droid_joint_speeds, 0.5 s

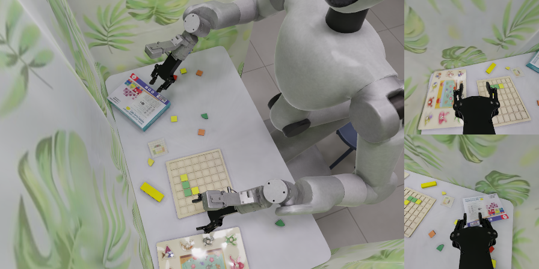R joints -10 37 2 -125 35 61 1, 442 -246 175, 71 20 -67, 34 -94 8, 36. L joints 8 26 -3 -126 -34 62 6, 452 246 188, 78 -15 -60, -18 -98 2, 71. Camera 482 351 985, -14 -39 -91, -94 34 0

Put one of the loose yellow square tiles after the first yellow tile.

[-0.31, 0.84, 0.09, 0.15, 0.04, -0.36, 0.60, 0.51, 0.19, 0.40, -0.46, 0.03, -0.37, -0.06, -0.21, 0.00]
